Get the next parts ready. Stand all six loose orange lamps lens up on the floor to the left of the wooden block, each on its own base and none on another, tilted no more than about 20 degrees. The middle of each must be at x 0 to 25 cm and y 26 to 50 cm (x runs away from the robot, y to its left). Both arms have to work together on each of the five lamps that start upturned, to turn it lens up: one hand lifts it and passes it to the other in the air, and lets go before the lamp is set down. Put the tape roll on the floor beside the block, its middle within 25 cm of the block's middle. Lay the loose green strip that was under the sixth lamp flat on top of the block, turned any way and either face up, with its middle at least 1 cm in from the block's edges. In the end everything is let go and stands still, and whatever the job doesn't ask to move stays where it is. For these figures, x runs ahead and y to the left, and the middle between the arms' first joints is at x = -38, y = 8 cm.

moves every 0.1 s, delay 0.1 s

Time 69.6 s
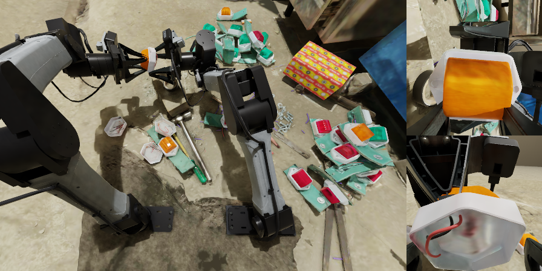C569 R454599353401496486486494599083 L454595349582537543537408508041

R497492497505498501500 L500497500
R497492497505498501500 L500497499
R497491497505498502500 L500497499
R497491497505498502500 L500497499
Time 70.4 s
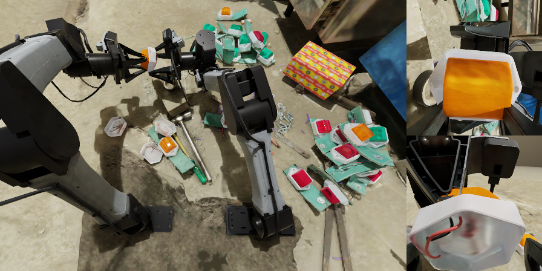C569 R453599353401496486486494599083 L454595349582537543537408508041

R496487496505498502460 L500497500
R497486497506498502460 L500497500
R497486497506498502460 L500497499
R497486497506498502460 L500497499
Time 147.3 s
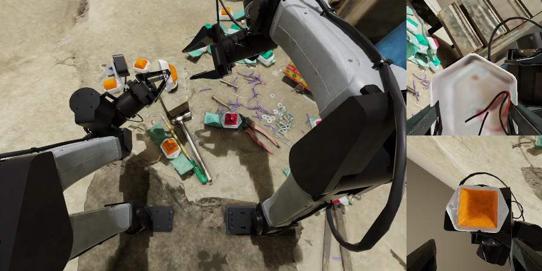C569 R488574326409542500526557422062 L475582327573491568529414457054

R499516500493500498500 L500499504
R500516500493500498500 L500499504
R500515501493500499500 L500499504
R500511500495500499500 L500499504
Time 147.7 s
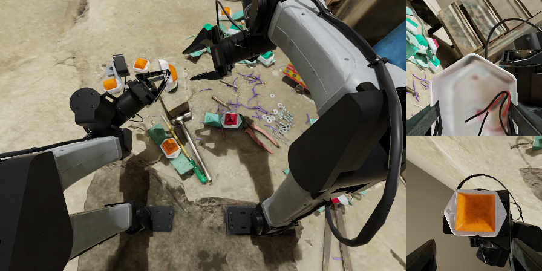C569 R488576327410543499527555421062 L475582327573490568529414457054

R500507499496500500500 L500499504
R500505499 L500499504
R500505499 L499499503
R499505498 L499498502
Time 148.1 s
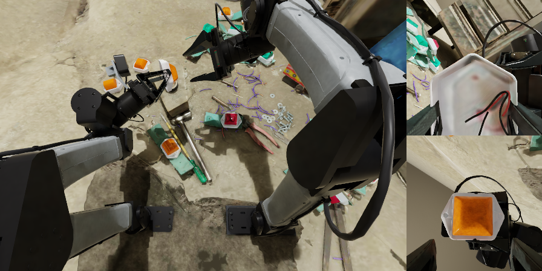C569 R488577327410543499527554420062 L475582327573490568529414457054

R499505498 L499498501
R500505498
R500505499
R500505499
R493506505498502499500
R486507511499504499500
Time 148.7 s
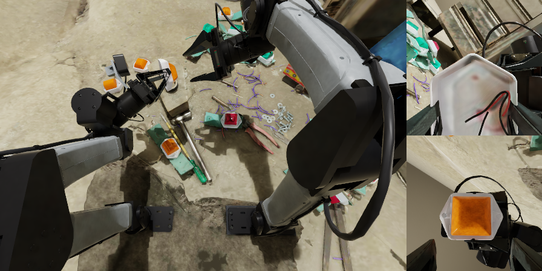C569 R488577327410543499526554420062 L475582327572490569529415457054

R478510511500504499500
R470512506501502500500
R471514499500500500500
R475512496500499500500
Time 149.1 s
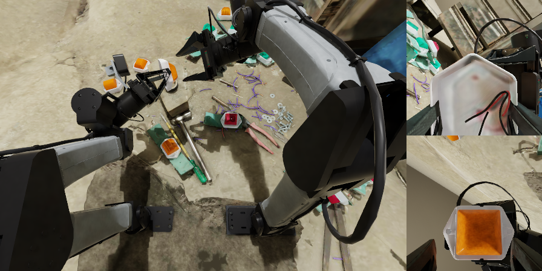C569 R482580329410544500525553419062 L475582327572490569529415457054

R483508495
R488506494499499500500
R493504495
R496500497
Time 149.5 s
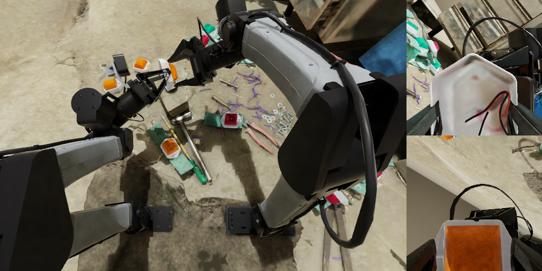C569 R477584328410544498527551418062 L475582327572490569529415457054

R498500498501500500460
R498500497501500500460
R498500497501500500460
R498500497501500500461
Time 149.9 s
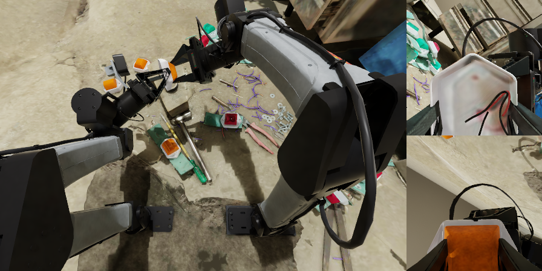C569 R476584328410544498526551418040 L475582328572489569529415457054

R498500497501500500461
R498500497501500500461
R498500497 L501499500500501501526
R498499497 L501499500500501501526
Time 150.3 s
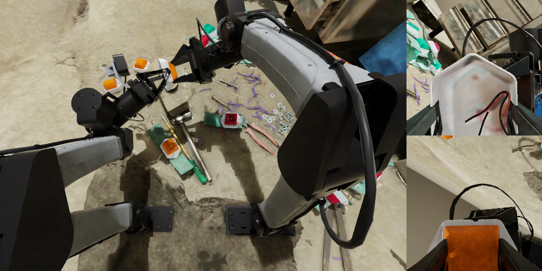C569 R476584328410544498526551418040 L475582328572490569529415457054

R498499497 L500499500500501500523
R499497497
R499497497
R499496497
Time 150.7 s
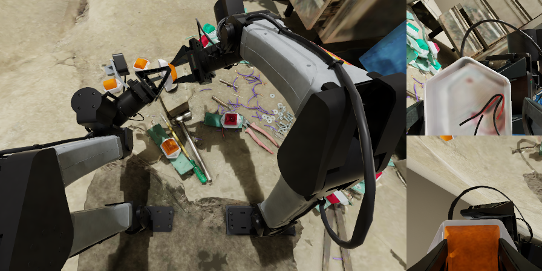C569 R476585328410544499526551418040 L475582328572489569529415456078

R504499499502499499490 L500499491500504500500
R508501502504498497490 L499497482502507500500
R508505507507498494490 L490507479499505502500
R504506511511497492490 L481518478496501504500
R500513515513496489490 L481524482496499508500
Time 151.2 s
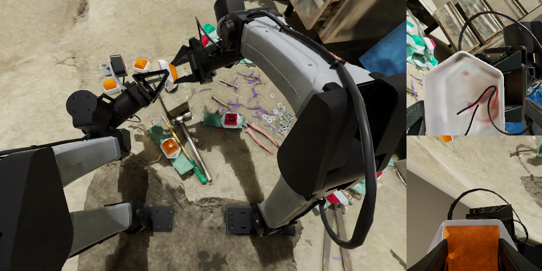C569 R477584328412547499529554421040 L473582325575490566529416454078

R496519515514495487490 L486525486497498511500
R491521513515494485490 L492531490498499516500
R486521510516493485490 L494538493496499520500
R483520509518492484490 L495546494495500524495
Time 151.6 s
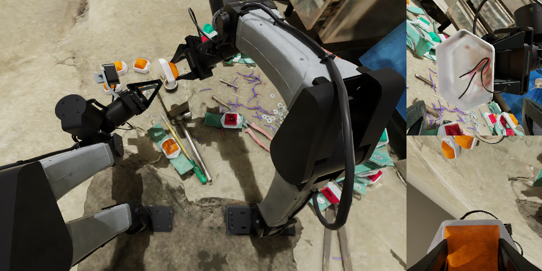C569 R476587333418557504538560430040 L468588322573498568539420455078

R483520510519491484490 L496550494495500526495
R483521511520491483490 L495549493495502528495
R482521511520491482490 L493549491495504529500
R481521509520491482490 L489545489495506530500
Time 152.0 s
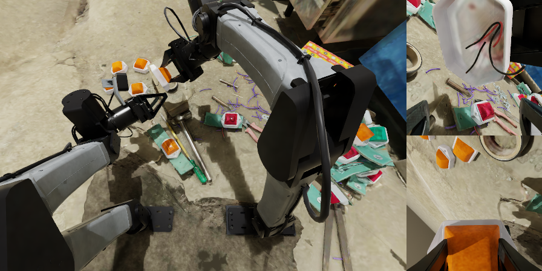C569 R470592334427567508553564445040 L467600321572517567557430457073

R480520509521491482490 L486542486494507530500
R481520509521491481490 L481541481491508529500
R480520512522491481490 L477542476489509528500
R480519513523491481490 L472539472487510527494
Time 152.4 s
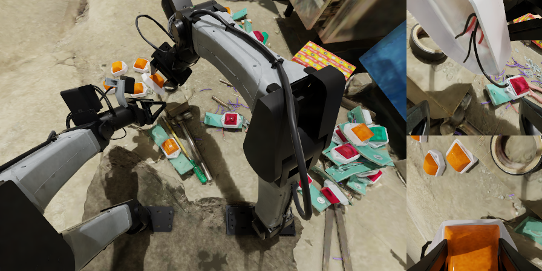C569 R463597334438577513569562462040 L462608321568539563572449453072

R480519513523491481490 L470535467486512526494
R481519513523491481490 L467529463485514524495
R481517514523491482490 L466524460485515523500
R488513514518493486490 L478519463487513516500
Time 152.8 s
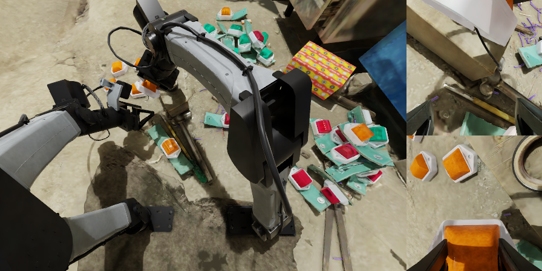C569 R455602334450584522582554481040 L450615317558560555580467450066

R489512514517494487490 L480515462486513514500
R488512515518494487490 L477513462486513513500
R488510514517495488490 L477509466487511511500
R485513512517494487490 L474507465487512512500
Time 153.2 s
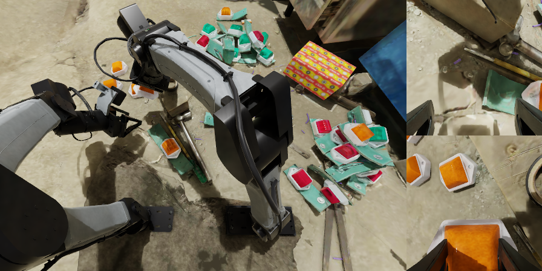C569 R452606336460586531590544494040 L439618312550574545580479444066

R486513512517494487490 L475506463486513512500
R488512514516495488490 L476504465486512510500
R488513514516495487490 L474503465486512511500
R488515513517495486490 L472502465486513511500
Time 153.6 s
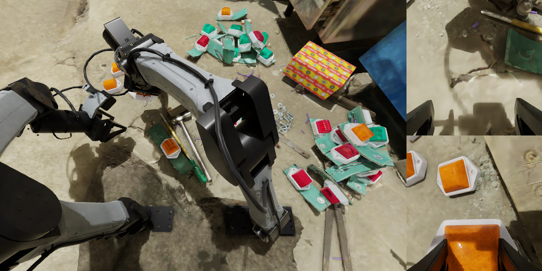C569 R448610336467586539594533506040 L428618307541584536577489438066

R489513512516495487490 L475501467486512509500
R490515511515495487490 L473500467486512510500
R491517511515495486490 L473499467485513511500
R493517512513497488490 L478499469486511509500
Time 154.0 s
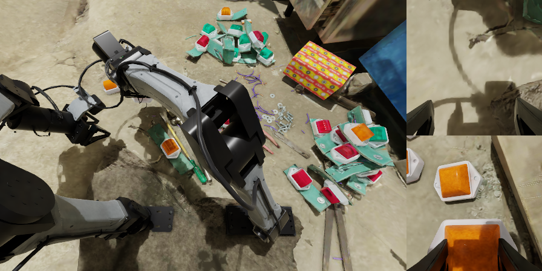C569 R444614337474584548597521515040 L415618302530592527572497431066

R494518509512497488490 L480499470486510509500
R494516508510497490490 L484499471486509507500
R495514507509497491490 L485499473487508506500
R496514506508498492490 L488499475488507505500
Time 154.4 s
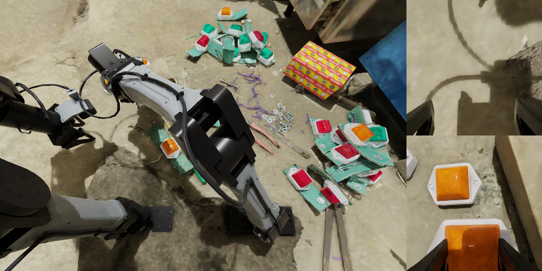C569 R442618338480582554597510520040 L405616299517597519565503424066

R496516504506498493490 L493500477488506503500
R497516503505499494490 L497500479489505501500
R498517502503499494490 L498500481490504500500
R499518501503499494490 L500500481491503500500
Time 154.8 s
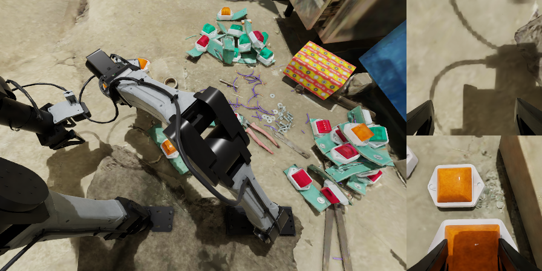C569 R441620338482580557597506523040 L400615297510599514561505421066

R499518500502499494490 L500500481491503499500
R499516500502499495490 L502500482491502498500
R499516500502499496490 L504500484493501497500
R500516501502500496490 L506501485493500496500
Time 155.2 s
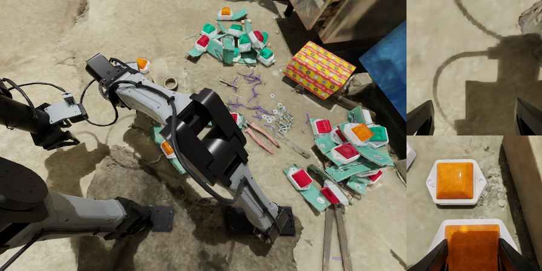C569 R440622338483581557597503524040 L397615296505599511558506419066

R501515501502500496490 L508502485493500495500
R501514501501500496490 L509501486494500495500
R501513501501500496490 L510502486494499495500
R501513501501500496490 L510502486494499495500
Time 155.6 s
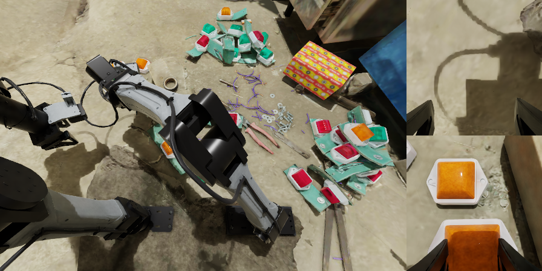C569 R440623338483580557597503524040 L396614296504599510557506418066

R501512501501500496490 L510502486494499495500
R501511501501500496490 L510502486494499494500
R501510501502500496490 L511502486494499494500
R501510501502500496490 L511502486494499494500
R501510501501500496490 L511502486494499494500
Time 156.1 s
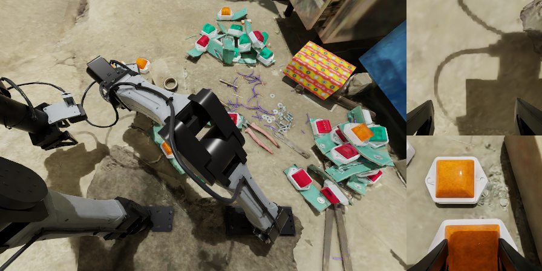C569 R440624338484581557597502525040 L396614296503599510557506418066

R501510501501500497490 L510502486494499494500
R501510501501500497490 L511502486494499494500
R501510501501500497490 L510502487495499495500
R501510501501500497490 L509502489495499495500
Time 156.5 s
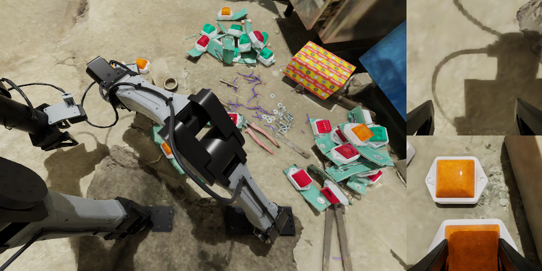C569 R440624338484580557597502525040 L397614295504600509557505418066

R501510501501500497490 L508502489495499495500
R501509501501500497490 L508502489495499496500
R501507501 L508502489495499496500
R501504501 L508501490496499496500
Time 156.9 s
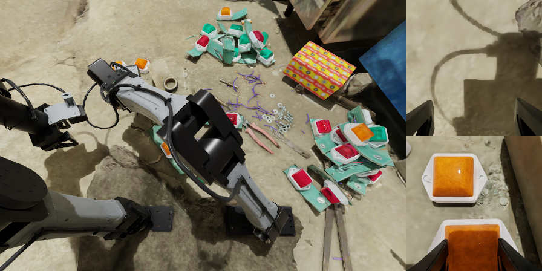C569 R440626338485581557597500525040 L397614295504600509557504418066

L508501490496499496500
L508501490496499495500
L508501490496499496500
L508501490496499496500
L508501490496499496500
L508501490496499496500
L508501490496499496500
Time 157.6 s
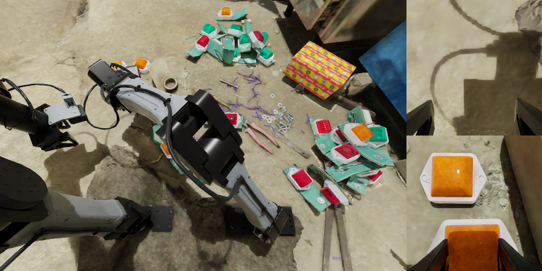C569 R440626338486580558597499525040 L397614295505600508557504418066

L508501491496499496500
L506501493497500497500
L504501495498500498500
L502501497
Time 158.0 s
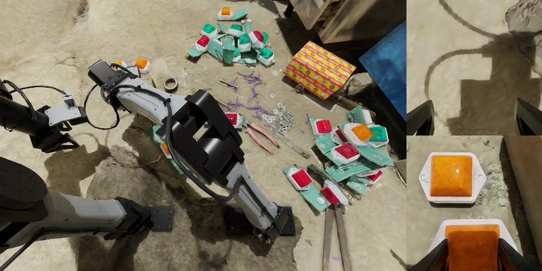C569 R440626338486580558597499525040 L398614293507600506557501418066

L502501498
L502501498
L502501498
R498502502501500501490 L504501496500499499500
R495504504502500503490 L506501494500498498500
R496510503 L509501490500497498500
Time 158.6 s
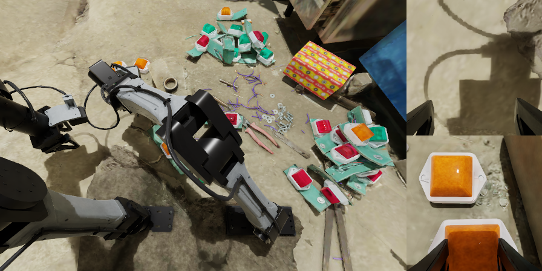C569 R440627338486580558597500525040 L398615293507600505558500418066

R498514502501500501490 L512501487501497498500
R500515500500500500490 L515499485502496498500
R501514500499500499490 L516497485503496498500
R501509500 L517497486503495498500
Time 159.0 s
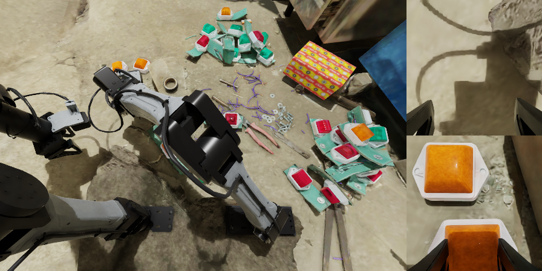C569 R440632338486580558597499525039 L401616288509599504559497419066

R500504500 L519498486503495498500
R501503500500500500526 L521498486503494498500
R501503500500500500526 L522499486503494498500
R505500495498501498523 L524499487503493498500
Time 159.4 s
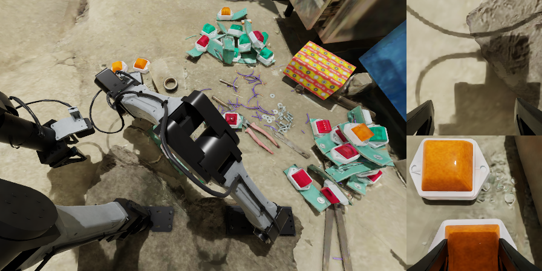C569 R440633338486580558597500525052 L406616283511599504562497422066

R508495491497501497500 L525500489503493498500
R507486486496498496500 L527500491503492498500
R504477480496495497500 L529500494502492498500
R507464479495492498500 L533501499502493499500
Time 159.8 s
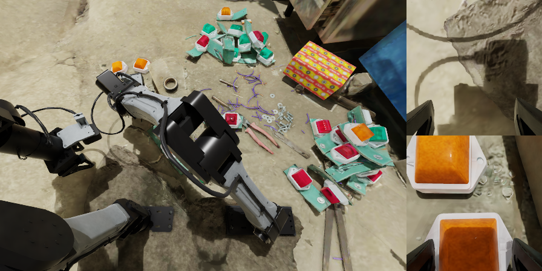C569 R441634337488581557597497525064 L413616278511599505567497426066

R511452478495488499500 L537501503502495499500
R518442485495487502507 L539501506502497500500
R523439491495487504507 L538501509502497500500
R520452495496489504500 L529501508502497500500
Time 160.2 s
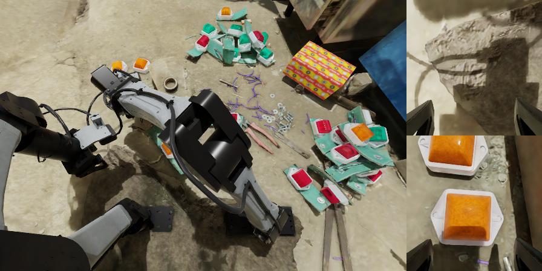C569 R444625331485584552594495535068 L423616278510599506568497427066

R528462500495491503500 L526502509502496500500
R533471500494490502500 L527502511503497501500
R535473499494490501500 L528503512503498501500
R538469501495490502507 L530503514503498501500
